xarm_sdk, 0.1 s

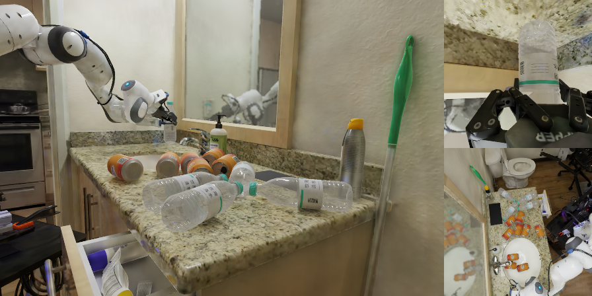R 927 -43 123, 86 -4 -51, 6 100 2, 62. Camera -294 -838 211, 92 38 -15, 38 -92 3
arm.set_servo_cartesian([927.1, -42.8, 122.8, 177.7, 59.6, 174.4])
arm.set_gripper_position(627)

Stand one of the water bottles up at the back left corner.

arm.set_servo_cartesian([939.4, -44.2, 105.0, 177.5, 59.6, 174.1])
arm.set_gripper_position(225)
